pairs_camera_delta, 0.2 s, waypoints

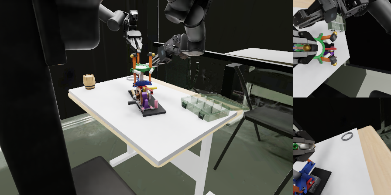R 33 -194 1057, -67 39 64, 20 92 -34, 14. L -49 -264 1009, 26 81 -52, -95 12 -28, 18. Camera 402, 0 -92 -40

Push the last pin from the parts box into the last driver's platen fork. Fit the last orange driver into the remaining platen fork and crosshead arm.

R: position x=+1 y=+0 z=+0 rotation rx=+0.0 ry=+0.1 rz=-0.1 grip=-14 | L: position x=+1 y=+1 z=-3 rotation rx=-0.6 ry=-0.1 rz=+0.5 grip=-18
